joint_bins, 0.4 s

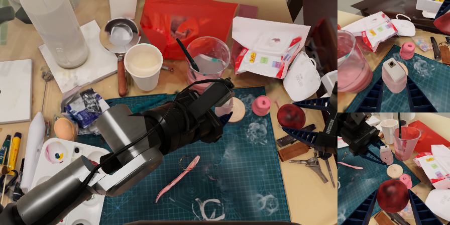R joints -6 -56 -6 -91 75 -70 20, 387 -268 111, 36 73 -58, 88 -47 -4, 58. L joints -34 16 -43 -94 -149 -43 -88, 428 -129 61, 48 -68 -55, -82 -57 1, 36. Camera 136 -7 806, 35 0 -94, 0 -100 0

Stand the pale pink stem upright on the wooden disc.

129 122 133 128 124 135 120 47 123 126 126 133 130 128 128 1
